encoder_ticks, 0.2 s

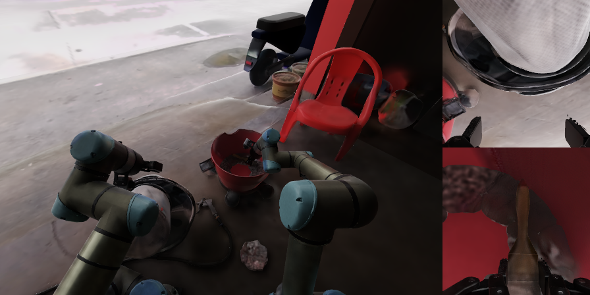R joints 93 -63 96 -143 -78 -239, 685 -70 120, 31 22 -92, 88 -44 19, 35. L joints 73 -128 113 -103 -83 -15, 366 364 418, 47 0 -88, -1 100 -1, 88. Camera -56 71 989, 69 2 -72, 4 -100 1
3110,1329,3145,425,1155,-671,35,2876,595,3334,875,1106,1873,88

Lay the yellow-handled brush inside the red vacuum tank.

3110,1334,3149,416,1155,-671,57,2876,595,3334,875,1106,1873,88
